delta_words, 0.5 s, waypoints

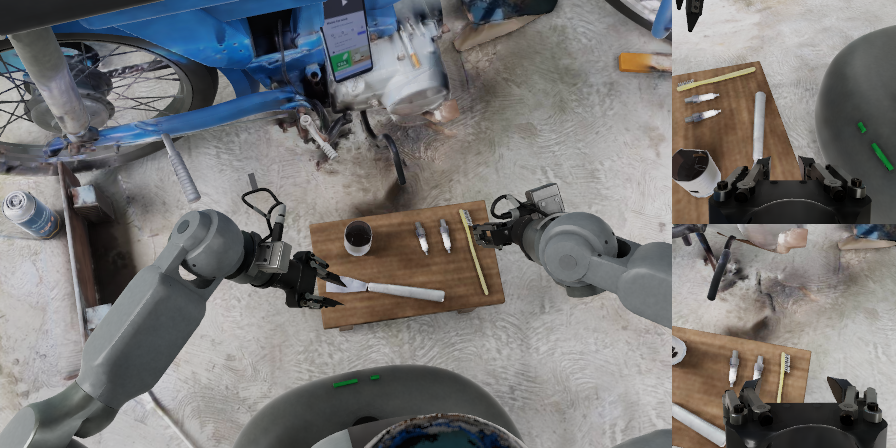R 270 1166 342, -15 90 40, 94 0 34, 74. L 8 1198 221, 64 77 -10, -14 -1 -99, 30. Camera 1483, 0 96 28, 100 0 0

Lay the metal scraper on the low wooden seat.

R right 0 tipaway 0 open 1 L left 28 up 14 near 2 tipright 2
